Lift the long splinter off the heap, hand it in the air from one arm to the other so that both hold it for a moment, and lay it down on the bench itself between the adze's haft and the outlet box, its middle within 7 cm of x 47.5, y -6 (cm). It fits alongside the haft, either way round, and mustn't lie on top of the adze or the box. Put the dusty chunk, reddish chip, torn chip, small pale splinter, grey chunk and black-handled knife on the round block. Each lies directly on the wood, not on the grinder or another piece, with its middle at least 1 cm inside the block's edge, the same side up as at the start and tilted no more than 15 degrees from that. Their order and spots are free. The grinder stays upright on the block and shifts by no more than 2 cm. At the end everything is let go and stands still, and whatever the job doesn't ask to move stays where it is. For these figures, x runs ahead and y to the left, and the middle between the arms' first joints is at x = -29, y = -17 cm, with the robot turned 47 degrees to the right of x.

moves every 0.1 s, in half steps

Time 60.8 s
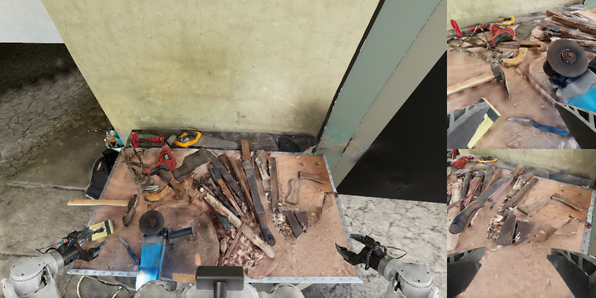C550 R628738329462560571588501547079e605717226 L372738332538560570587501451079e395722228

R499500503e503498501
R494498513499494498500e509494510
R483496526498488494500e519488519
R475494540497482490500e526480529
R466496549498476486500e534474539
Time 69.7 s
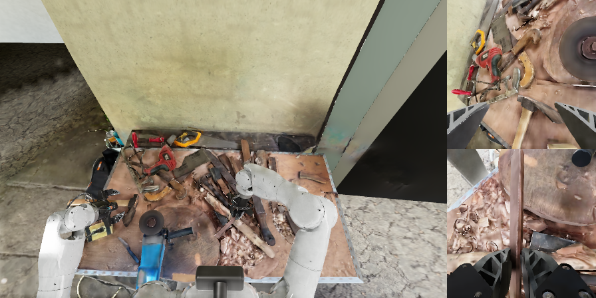C550 R516754358480593470429507570011e568654322 L389727364524575561526556421079e380705250

L657466594520578567500e479430604
L685476576519586563500e491430608
L703490554520590561500e503432613
L717506528519594557500e516434613
L719522494515594554500e528434611
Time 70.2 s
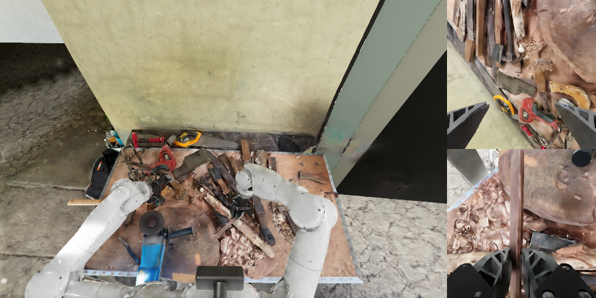C550 R516754358480593470429507570011e568654322 L442722382527578557429555457079e380686281

L711534463512596549500e539438607
L696550436508594544500e549446600
L670562415505590541500e556454593
L645570398502584539500e559460584
L615568395499576534500e562466574
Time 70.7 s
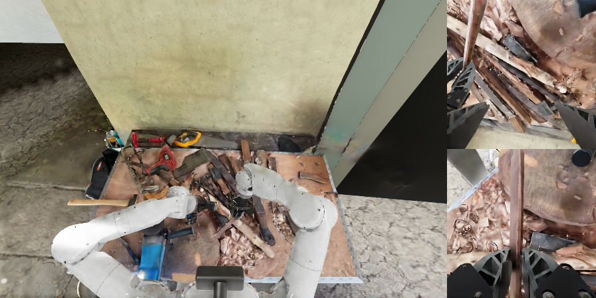C550 R516754358480593470429507570011e568654322 L487736363534587536408522533079e393673304

L588564396497568530500e558472561
L562556406498558526500e552480550
L543548419496548520500e544486538
L527534441496534514500e532490527
L512520465499518509500e520494515
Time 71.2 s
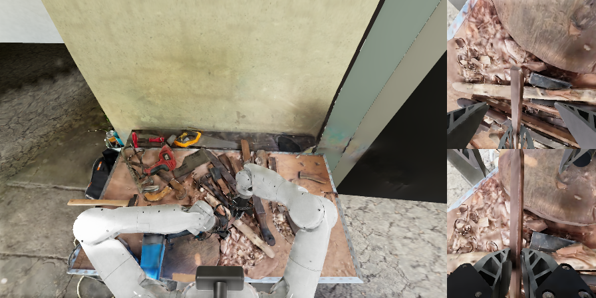C550 R516754358480593470429507570011e568654322 L499747344529593521428507569079e404668315

L503510484499506504500e508498506
L501504496
hold
hold
hold
L503508501500500500460
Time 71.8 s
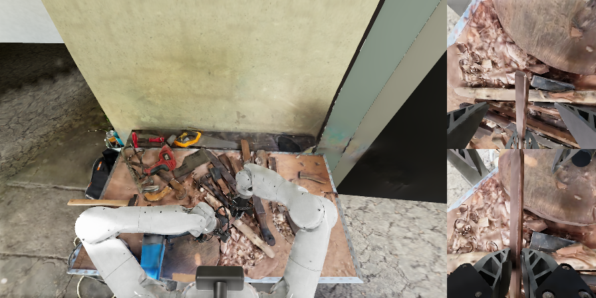C550 R516754358480593470429507570011e568654322 L500748343528594520429507570072e405668316

L503512503500500500460
L503514503500500500465
L503512503500500500484
L503512501498500501494e507490502
L503510501e507488502
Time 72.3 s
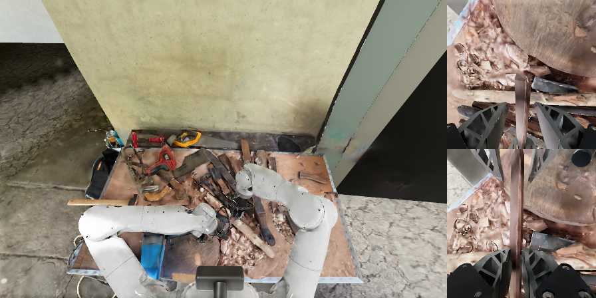C550 R516754358480593470429507570011e568654322 L501751343528594519429507570030e406669317

L501508504
L503508503
L503508501
L503508501
L503508501
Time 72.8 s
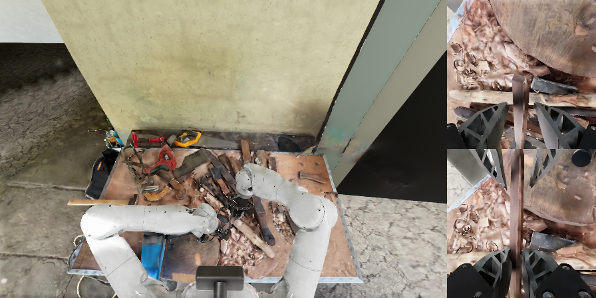C550 R516754358480593470429507570011e568654322 L501753344528594520429506570030e407669318

L503508501
L503510501
L503508501
L503508501
L503508503
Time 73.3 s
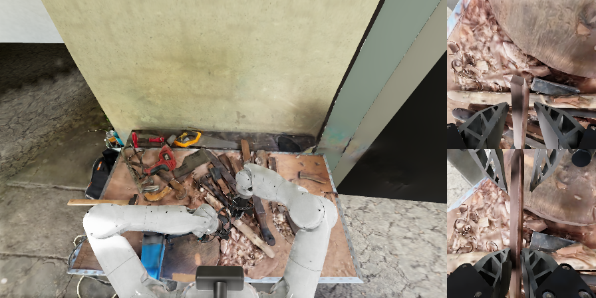C550 R516754358480593470429507570011e568654322 L501755345528594520429506570030e408669319

L503506501
L502502499499500498470
L502502499499500498470
L500500500500500500484
L500500500500500500486
L500500500500500500486
L500500500500500500486
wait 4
R499500498500500500540
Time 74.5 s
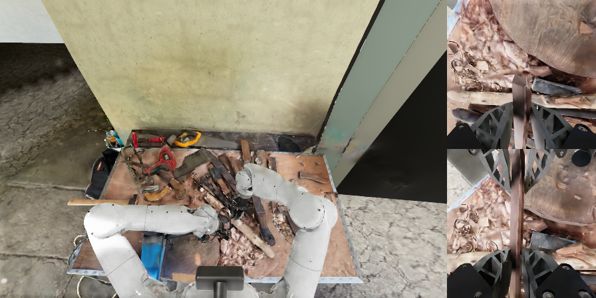C550 R516754358480593470429507570015e568654322 L502755345528594520429507570015e408670319

R499500498500500500540
R500500500500500500533
R500500500500500500513
hold
hold
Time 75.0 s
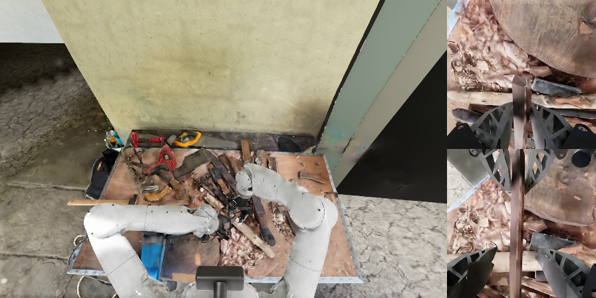C550 R516754358479593470429507570052e568654322 L502755345528594520429507570015e408670319

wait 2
R504490505
R507478508
R506470511
R504470511
R503480510
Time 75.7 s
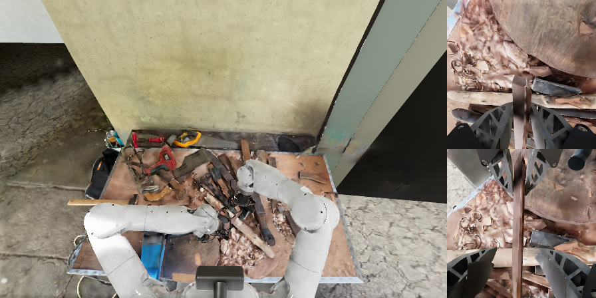C550 R517748360480593469429508570052e569652321 L502755345528594520429507570015e408670319

R505480509
R505474509
R504470511
R506472511
R504480507
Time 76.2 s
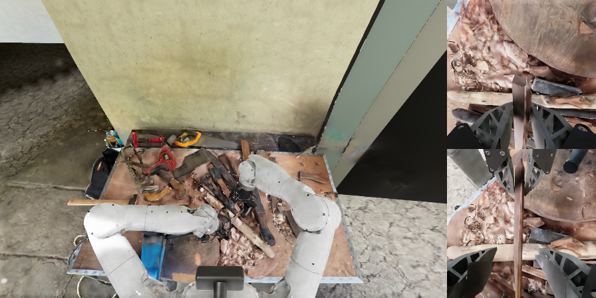C550 R519743362480593469429508570052e569651320 L502755345528594520429507570015e408670319

R501490504
Re491492497
Re491492497
hold
hold
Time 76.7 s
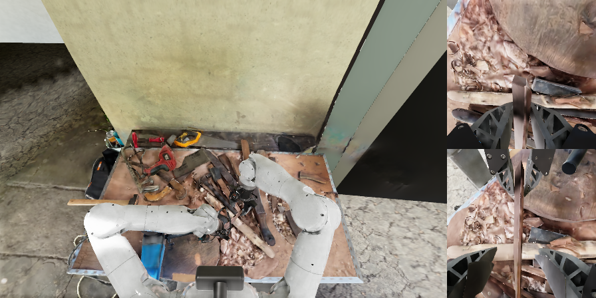C550 R519742362479593469429507570052e568650319 L502755345528594520429507570015e408670319

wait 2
L494500513500494500490e495502497
L478500547501478496490e489506493
L453500593500456494490e479510486
L415504633498434492490e471514482
L371508660499416492490e465518476
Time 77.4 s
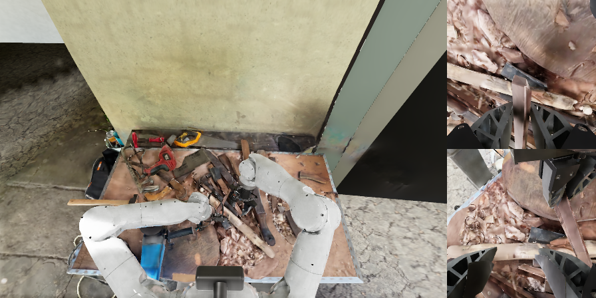C550 R519742362479593470429507570052e568650319 L489755366524593529409511539015e403672316

L319514668498400492490e458520469
L273522654496392493490e457524464
L228530627496386495490e455526460
L198538582494382496490e456526455
L188542530493384498490e460526454
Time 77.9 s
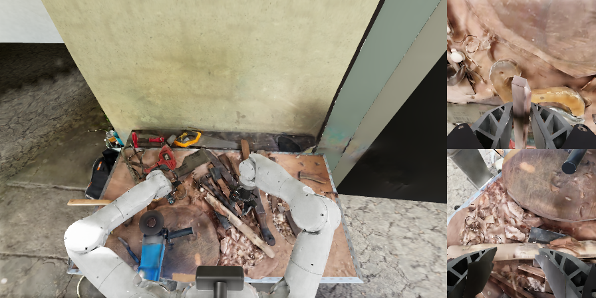C550 R519742362479593470429507570052e568650319 L425762397494593536420517442015e393678307

L193544482492388501490e464526455
L221542444492396501490e469524457
L261538420492410501490e475522462
L310530415491426499490e479518469
L364522424494444500490e486514475
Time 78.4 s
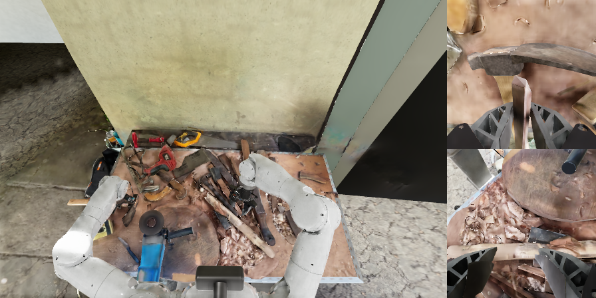C550 R519742362479593470429507570052e568650319 L367770384473595516484511402015e386683298

L421512452498468501490e491508484
L472506478498488501490e496502493
L494500496
hold
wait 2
L501510502
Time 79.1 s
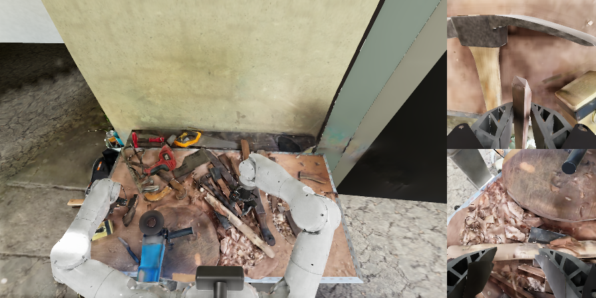C550 R519742362479593470429507570052e568650319 L357772377471595510498510401015e385684296

L500524500
L499532498
L499532498
L499530498
L499532498
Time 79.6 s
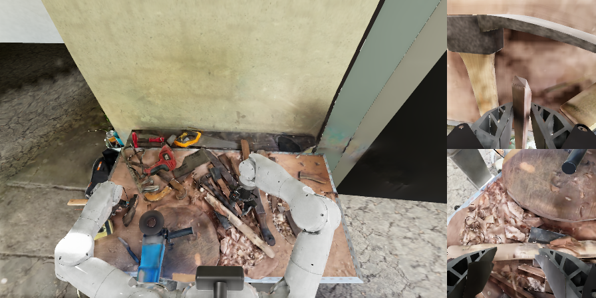C550 R519742362479593470429507570052e568650319 L357779378471595510498510401015e386686298

L499532498
L499526498
L499526498e509494514
L499528498e509492516
L494522496
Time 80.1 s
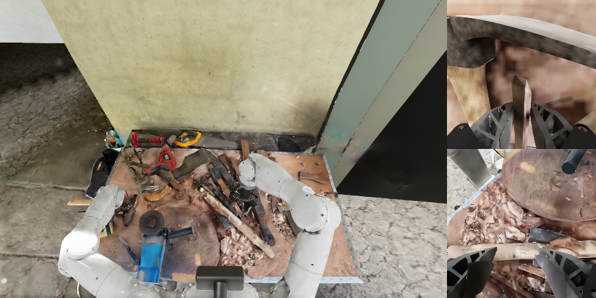C550 R519742362479593470429507570052e568650319 L357786377471595510498510401015e387687301

L495516497
L499514498
L500508500500500500519
L500504500500500500519
L500502500500500500514
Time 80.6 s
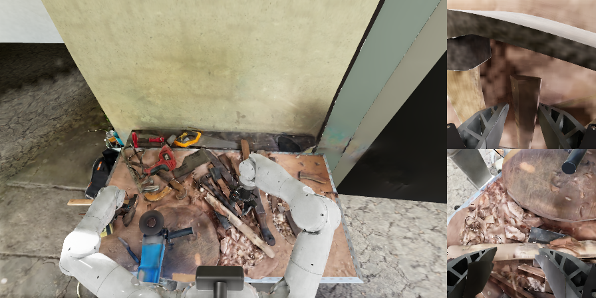C550 R519742362479593470429507570052e568650319 L357788377471595510498510401030e388687302

hold
hold
hold
hold
L500488500
L500476500
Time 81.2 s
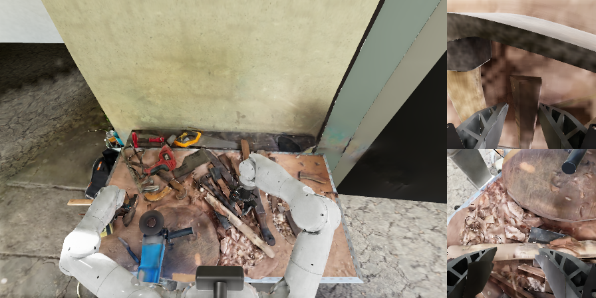C550 R519742362479593470429507570052e568650319 L357787377471595510498510401032e388687302

L498468501e500476494
L497470499e500476494
L498468501
L503474501
L500474500
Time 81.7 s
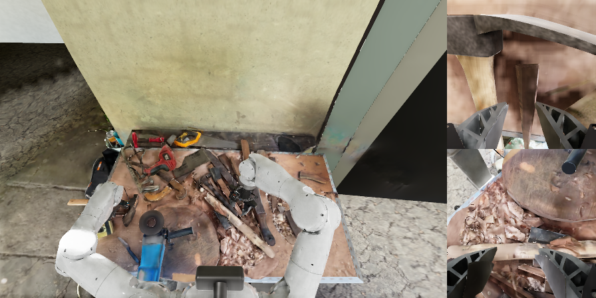C550 R519742362479593470429507570052e568650319 L357779378471595510498510401032e388683300

L499472496
L499470498
L500470500
L500470500
L499476498
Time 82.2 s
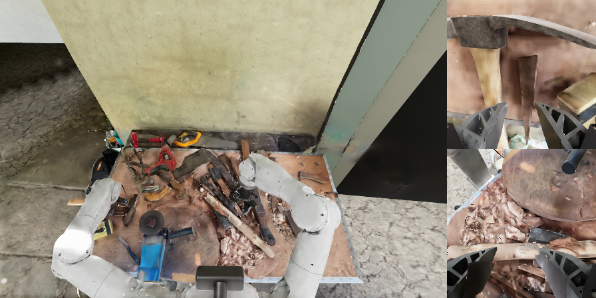C550 R519742362479593470429507570052e568650319 L357772378471595510498510401032e387680298

L499476498
L499472498
L499470498
L499470498
L499470498
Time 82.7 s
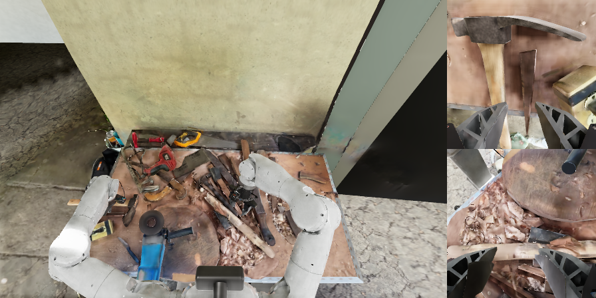C550 R519742362479593470429507570052e568650319 L357766377471595510498510401032e386678296

L500476500
L500488500
L499496498
hold
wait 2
R521520527503514501500e513514506
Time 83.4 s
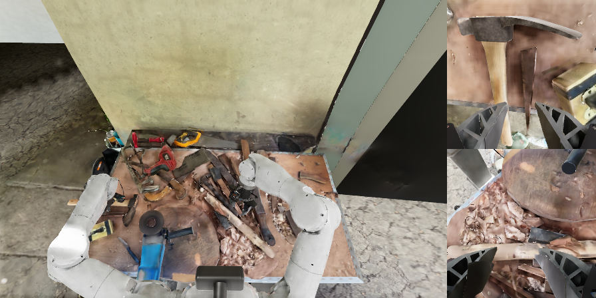C550 R519742363479593471430506571052e570651320 L357763378471595510498510401032e386678296

R587572585508550504500e547548516
R691644629510586499500e585590523
R649610577503560497500e561568514
R694632546501562489500e563574505
R753654541508574479500e572586495
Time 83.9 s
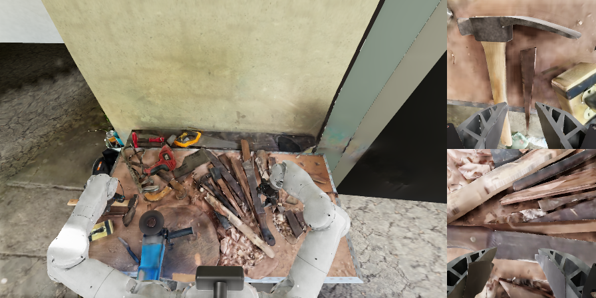C550 R560770387472596496481499598052e583666322 L357763377471595510498510401032e386678295

R698618501500550481500e554562493
R604564483499524490500e527534493
R547526497501512496500e512516498
R529518491497506497500
hold
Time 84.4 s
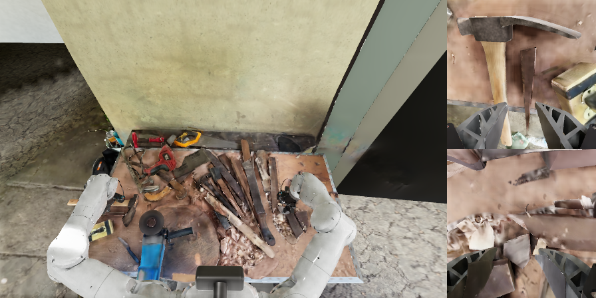C550 R582783386479598500500500600052e590674321 L357763377471595510498510401032e386678295

hold
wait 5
R500512500
R502524499
R501530497
R501528497
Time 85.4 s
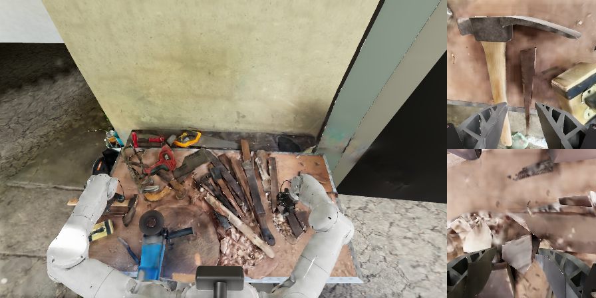C550 R583788385479598500500500600052e590677322 L357763377471595510498510401032e386678295

R501520497
R500514500
R500508500500500500494
R498504501500500500494
R498500501500500500488
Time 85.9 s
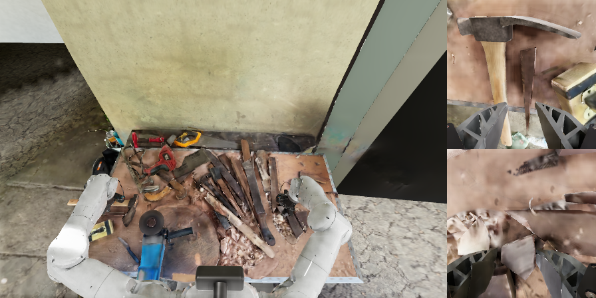C550 R583790385479598499500501600045e589679323 L357763377471595510498510401032e386678295

R500500500500500500488
R500500500502500499488
R500500500502500499488
R502498499500500500488
R503498501500500500494
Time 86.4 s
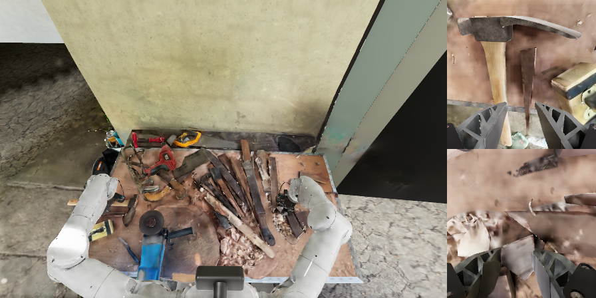C550 R583790385479598500500500600034e589678323 L357763377471595510498510401032e386678295

R501500502500500500494
R500488500500500500494
R499476498500500500504
R501468502
R501468502
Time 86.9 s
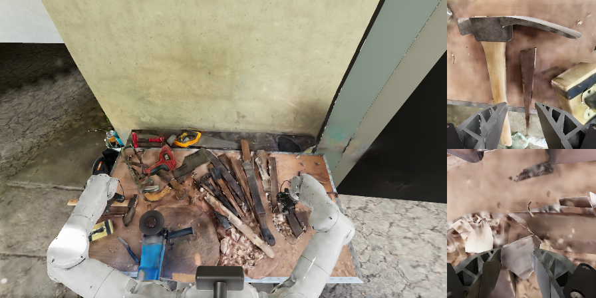C550 R582786385479598500500500600034e590676322 L357763377471595510498510401032e386678295

R501470502
R501470502
R503468501e494476496
R503478501e493482498
R501478502
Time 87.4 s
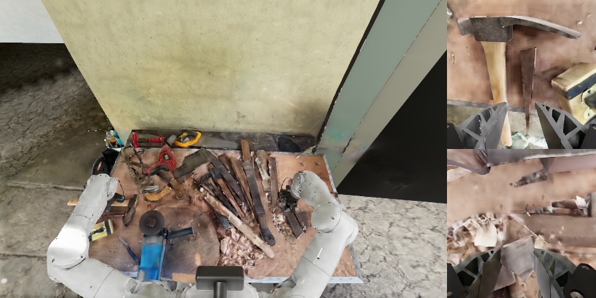C550 R583779385479598500500500600034e590671320 L357763377471595510498510401032e386678295

R498474501
R499468503
R501468502
R501470502
R501470502
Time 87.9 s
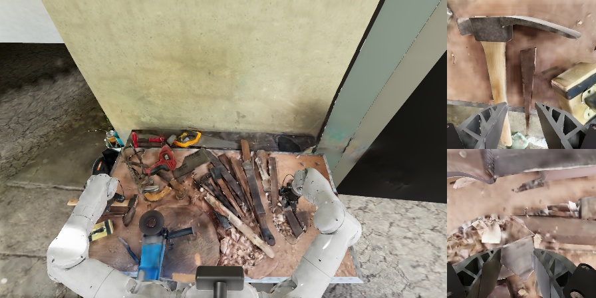C550 R583772385480598500500500600034e590667318 L357763377471595510498510401032e386678295

R500468500
R500478500
R501492502
hold
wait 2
R474502504501498502500e493500504
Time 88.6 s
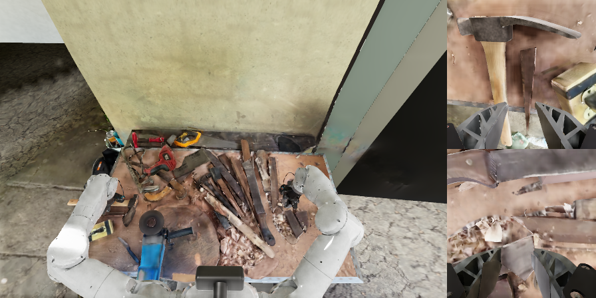C550 R583769385479598500500500600034e590665317 L357763377471595510498510401032e386678295

R406506514501492502500e472496518
R309512514503482503500e442494536
R225520489504470505500e414492547
R176530435499462504500e392496550
R297522440497474503500e430500531
